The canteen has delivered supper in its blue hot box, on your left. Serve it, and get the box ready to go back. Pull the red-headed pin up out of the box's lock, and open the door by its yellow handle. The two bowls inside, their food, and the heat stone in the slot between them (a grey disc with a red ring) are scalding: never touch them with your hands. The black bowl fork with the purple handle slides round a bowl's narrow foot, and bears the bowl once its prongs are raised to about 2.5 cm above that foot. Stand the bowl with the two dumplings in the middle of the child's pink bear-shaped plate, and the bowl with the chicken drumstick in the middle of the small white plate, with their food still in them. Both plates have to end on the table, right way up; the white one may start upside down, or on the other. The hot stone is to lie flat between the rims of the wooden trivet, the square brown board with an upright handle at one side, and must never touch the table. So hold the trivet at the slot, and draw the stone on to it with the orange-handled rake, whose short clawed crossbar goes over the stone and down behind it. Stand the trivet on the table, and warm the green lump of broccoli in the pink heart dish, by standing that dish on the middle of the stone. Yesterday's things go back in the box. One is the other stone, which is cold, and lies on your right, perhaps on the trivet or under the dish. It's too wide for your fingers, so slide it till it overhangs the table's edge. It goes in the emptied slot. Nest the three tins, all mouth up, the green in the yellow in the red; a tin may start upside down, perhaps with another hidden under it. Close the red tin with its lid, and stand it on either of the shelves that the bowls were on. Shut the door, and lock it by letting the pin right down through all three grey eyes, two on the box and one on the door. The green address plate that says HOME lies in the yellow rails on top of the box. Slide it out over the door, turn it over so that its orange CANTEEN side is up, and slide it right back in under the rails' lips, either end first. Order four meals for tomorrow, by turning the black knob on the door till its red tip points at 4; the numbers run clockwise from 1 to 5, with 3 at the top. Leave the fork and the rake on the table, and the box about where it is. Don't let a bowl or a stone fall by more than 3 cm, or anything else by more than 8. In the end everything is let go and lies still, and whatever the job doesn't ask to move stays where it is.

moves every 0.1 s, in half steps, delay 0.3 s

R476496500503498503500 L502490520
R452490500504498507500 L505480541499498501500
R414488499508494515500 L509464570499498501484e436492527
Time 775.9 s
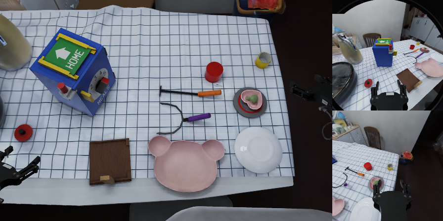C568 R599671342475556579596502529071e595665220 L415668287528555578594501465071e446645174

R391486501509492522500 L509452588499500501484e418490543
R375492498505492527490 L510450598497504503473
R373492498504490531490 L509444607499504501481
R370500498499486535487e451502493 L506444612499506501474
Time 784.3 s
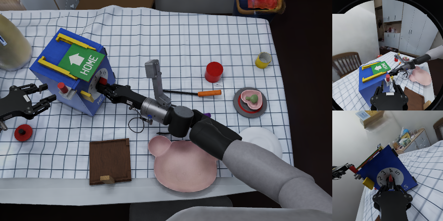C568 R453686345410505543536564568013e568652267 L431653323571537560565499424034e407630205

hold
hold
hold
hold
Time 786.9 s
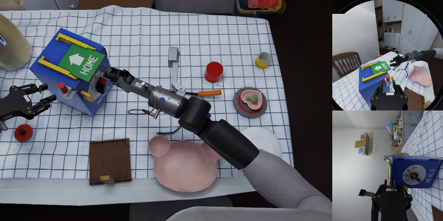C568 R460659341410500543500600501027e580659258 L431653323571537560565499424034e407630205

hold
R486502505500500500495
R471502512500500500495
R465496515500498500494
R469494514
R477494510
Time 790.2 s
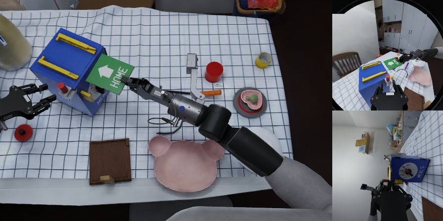C568 R473660335410501543504600507005e594658254 L431653323571537560565499424034e407630205

R499496499564498470500e509490513
R499498499566498468500e508490515
R499496501565500471500
R499498499568500469500
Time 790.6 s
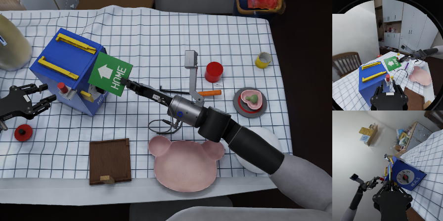C568 R473659335410500543522587545005e596656258 L431653323571537560565499424034e407630205

R500498500568498469500
R500498500567498467500
R500500503567500467500e506486516
R500498500567500470500e505490512
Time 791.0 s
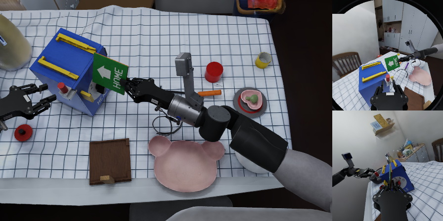C568 R472659335410499543538547580005e599653261 L431653323571537560565499424034e407630205

R500500500565500471500
R500500500566500468500
R499498501567500467500
R499496501568498469500
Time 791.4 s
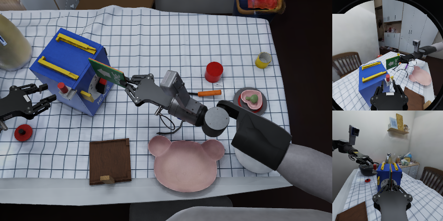C568 R472659335410499543543491590005e600649265 L431653323571537560565499424034e407630205

R499498499567498470500e503488513
R501500501566500468500e504490510
R501500501566500468500
R500498500563500471500
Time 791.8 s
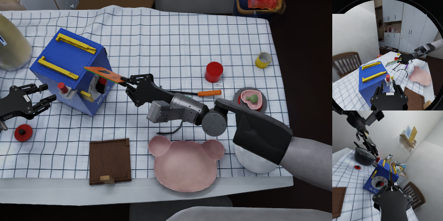C568 R472658335409499542534439571005e602645269 L431653323571537560565499424034e407630205

R497496500558500472500
R497498500548500476500
R500496500541500483500
R499496499531498486500
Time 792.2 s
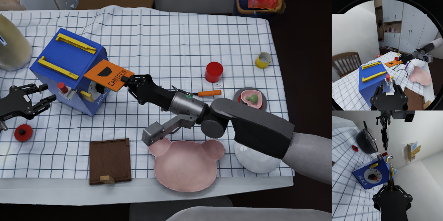C568 R473659335409500542516407533005e603642272 L431653323571537560565499424034e407630205

R499498499520498490500
R499496501515500492500e500502497
R500498500510500496500e499506496
hold
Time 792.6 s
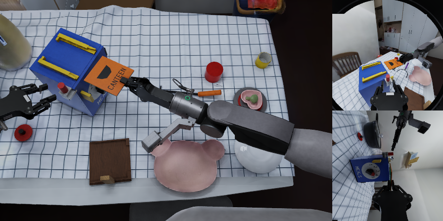C568 R472659335409500541503400506005e603639274 L431653323571537560565499424034e407630205

hold
hold
hold
hold
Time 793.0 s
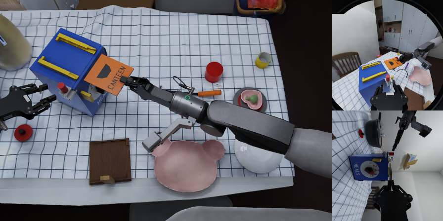C568 R472658335409499541501400500005e603639274 L431653323571537560565499424034e407630205

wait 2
R494498502500500497500
R491496505499498496500
R488490508499498496500
R490488509499498496500
R493488507
R493492507
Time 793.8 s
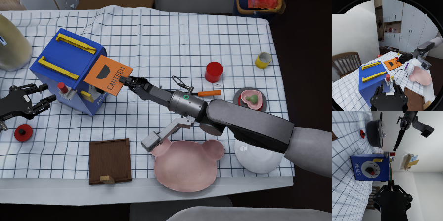C568 R471659335409502541498400501005e603639275 L431653323571537560565499424034e407630205

R488496508
R485496508
R485494508
R490494504
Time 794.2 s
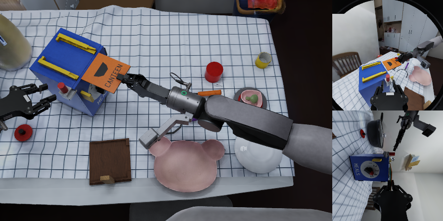C568 R470658336409503540497400501005e602638276 L431653323571537560565499424034e407630205

R490496504
R490498506
R485498508
R485500508
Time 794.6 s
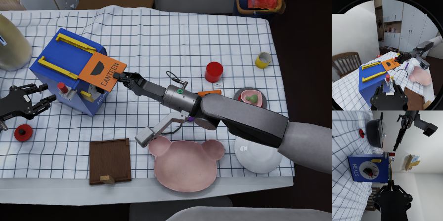C568 R468658337408503540497400501005e599638277 L431653323571537560565499424034e407630205

R491498505
R493500504
R490502506500498503500
R487502506
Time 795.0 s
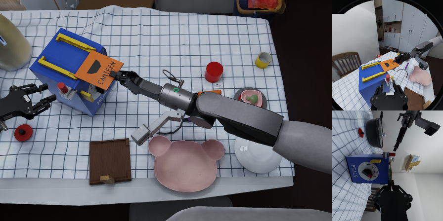C568 R465658338408503540497400501005e597638278 L431653323571537560565499424034e407630205

R487502506
R490502504
R491502505
R490502506
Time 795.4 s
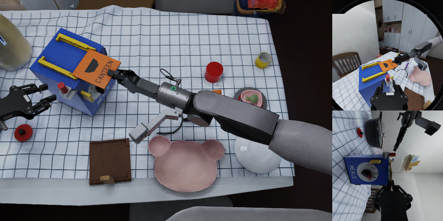C568 R463658339408502540498400501005e595639279 L431653323571537560565499424034e407630205

R487500506501500501500
R487502506
R491502502
R491500502
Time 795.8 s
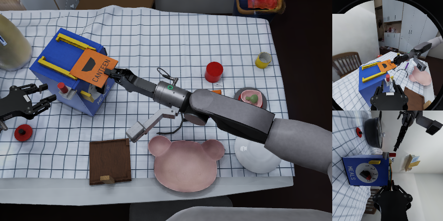C568 R461658340408501540499400501005e592639279 L431653323571537560565499424034e407630205

R488500505
R487500506
R487500506
R491500505
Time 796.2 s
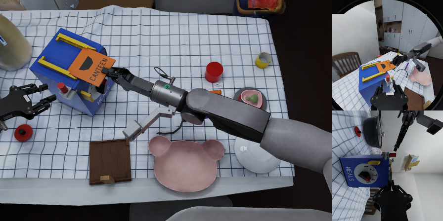C568 R459659341408501540500400500005e590639279 L431653323571537560565499424034e407630205

R491500505
R488500505
R487500506
R487500506
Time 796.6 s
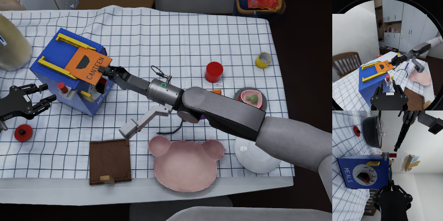C568 R457659342408501540500400500005e587639280 L431653323571537560565499424034e407630205

R491500505
R491502505
R490502506
R487500506501500501500
